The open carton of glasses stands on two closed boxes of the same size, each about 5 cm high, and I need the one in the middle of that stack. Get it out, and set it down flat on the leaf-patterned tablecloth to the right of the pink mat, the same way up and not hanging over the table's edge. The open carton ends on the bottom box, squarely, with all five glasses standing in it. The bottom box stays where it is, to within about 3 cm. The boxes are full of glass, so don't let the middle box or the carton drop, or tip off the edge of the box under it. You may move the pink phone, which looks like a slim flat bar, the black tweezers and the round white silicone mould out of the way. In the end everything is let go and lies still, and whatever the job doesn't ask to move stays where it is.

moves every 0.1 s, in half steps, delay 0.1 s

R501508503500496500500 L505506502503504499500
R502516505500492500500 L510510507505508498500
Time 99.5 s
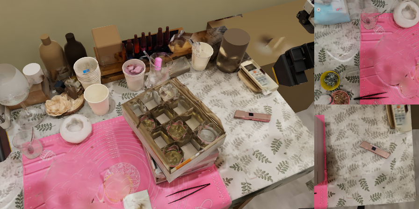C555 R571600341487588545595499530093 L419600295484588544594500534093

R504536511500480500495 L524524515511518496500
R505548518500472500495 L538526523518528495500
R504562526502460501492 L554528531527538492500
R500566530505450502494 L563526541535546491500
R495546526507458503500 L551512538531538494500
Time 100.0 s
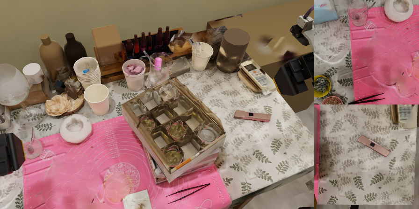C555 R574610343484591539592499540085 L423609296493588547597495524093

R493550530507456503494 L553510543532540492500
R494556534507452503494 L558514548536544492500
R495548526505460504500 L550510535529536493500
R497556527503458503494 L554512537532540492500
R496558529505452504494 L557512543536544492500
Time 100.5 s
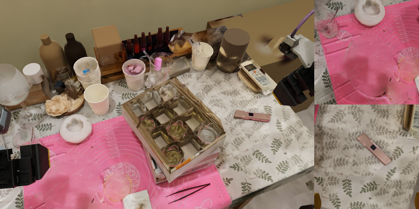C555 R576622347476591534580499560077 L431618301509582556599487503093

R495548522505462504500 L553508534532538492500
R497558523502458505494 L556512536533540490500
R497562523505454504495 L560510542537544490500
R496550518504462506500 L553506532532536492500
R496560518500460504494 L557510534533540490500
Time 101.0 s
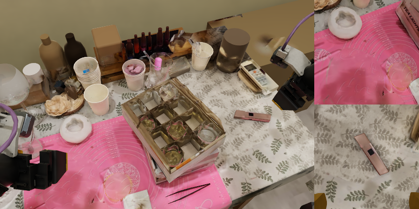C555 R578633352470591528564498576068 L439626306526574562597482482093

R496564520502454505494 L559512539537544490500
R495550515501462507500 L552510532530538491500
R498560514499460506494 L557518534529540489500
R498564514499456506494 L560520538532544488500
R495552511499464506500 L552518530527538488500
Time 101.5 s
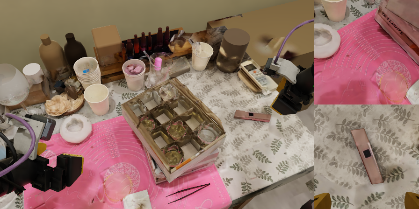C555 R579645356465592519546499589059 L447631311541564565590481461093

R497556512499462506495 L557524530528542486500
R499554517501460507495 L561522531534544487500
R499552517500462509495 L572532534538552484500
R501546518500466509500 L577538534538554484500
R497518516503476508500 L576532536540556483500
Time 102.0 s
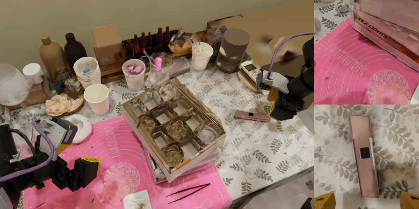C555 R581660359463592508525502597052 L457642317560553560577481439093

R494498515506482507500 L574530535543556482500
R491490509503490508500 L569526531541552481500
R490492502500494509500 L563518526539548482500
R491494500499496508500 L554506522535542485500
R491494500499496508500 L538486517532530488500
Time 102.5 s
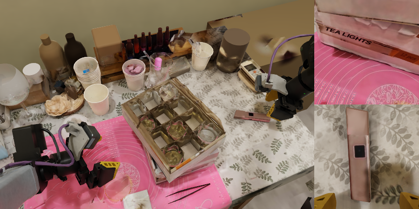C555 R581661361462592508517499598052 L468654323579540546556485418093

R489494500498498510500 L531482518529526489500
R489494500498498510500 L528484515525524489500
R489494500498498510500 L529494513518524488500
R489494500498498510500 L527496508515522487500
R490494498496498509500 L526494505514520489500
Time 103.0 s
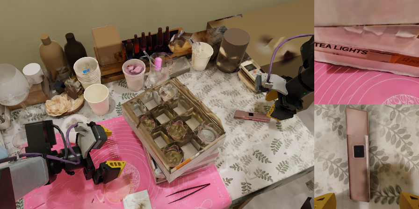C555 R581661361462592508517498599052 L473656326585533541545493411093

R490494498496498509500 L522490505512518488500
R490494498496498509500 L522490505511518490500
R490494498496498509500 L522492505511518490500
R490494498496498509500 L523494502509516489500
R491494496496500509500 L521494496505514489500
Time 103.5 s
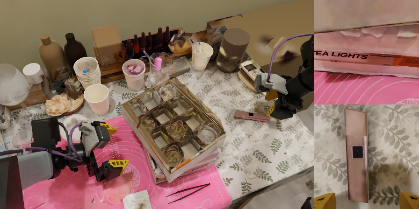C555 R581661362462592508516498599052 L475657327588530537539498408093

R493496490495500506500 L517490497503512488500
R494498489494500504500 L512488497502510490500
R497498488494500504500 L512488499502508490500
R497498488494500504500 L511488496500508489500
R497498488495500502500 L511490494500508489500
